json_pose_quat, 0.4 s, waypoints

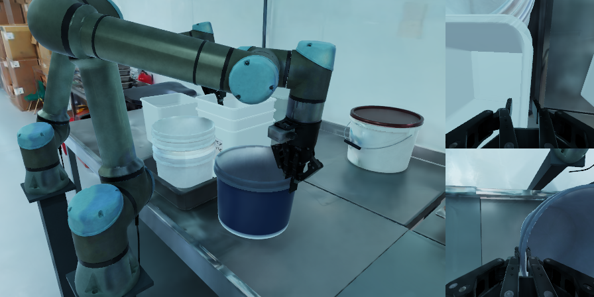R 381 -541 243, 0 10 -100, 0 100 10, 12. L 644 67 269, 14 -11 -98, -5 99 -12, 38. Camera -170 -956 611, 59 71 -38, 77 -64 0
{"right": {"position": [0.381, -0.541, 0.243], "rotation": [0.002, 0.000, -0.999, -0.049], "gripper": 0.012}, "left": {"position": [0.644, 0.067, 0.269], "rotation": [0.071, -0.029, 0.995, -0.058], "gripper": 0.038}}

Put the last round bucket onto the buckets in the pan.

{"right": {"position": [0.385, -0.468, 0.363], "rotation": [0.001, 0.000, -0.999, -0.048], "gripper": 0.000}, "left": {"position": [0.643, 0.076, 0.320], "gripper": 0.048}}
